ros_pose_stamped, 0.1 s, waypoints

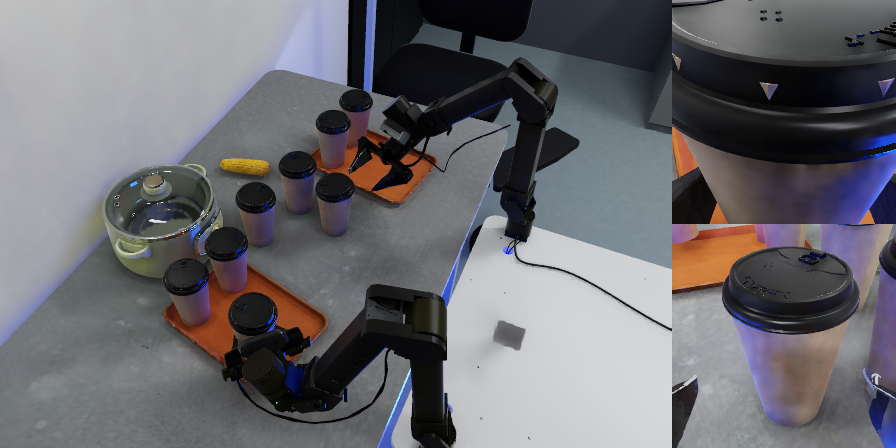R 365 -190 125, 41 83 -38, 88 -46 -7, 87. L 387 283 92, 74 -61 -28, -64 -77 -1, 71. Camera -51 839 1111, 30 -63 -72, -90 -43 0
right_pose: {position: {x: 0.3646, y: -0.1905, z: 0.1247}, orientation: {x: -0.720, y: -0.414, z: -0.461, w: 0.312}}
right_gripper: {position: 0.0868}
left_pose: {position: {x: 0.3869, y: 0.2835, z: 0.0920}, orientation: {x: 0.751, y: -0.274, z: 0.568, w: 0.199}}
left_gripper: {position: 0.0714}

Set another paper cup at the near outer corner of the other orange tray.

right_pose: {position: {x: 0.3688, y: -0.1893, z: 0.1288}, orientation: {x: -0.695, y: -0.437, z: -0.481, w: 0.308}}
right_gripper: {position: 0.0882}
left_pose: {position: {x: 0.3846, y: 0.2914, z: 0.0699}, orientation: {x: 0.781, y: -0.249, z: 0.543, w: 0.183}}
left_gripper: {position: 0.0305}
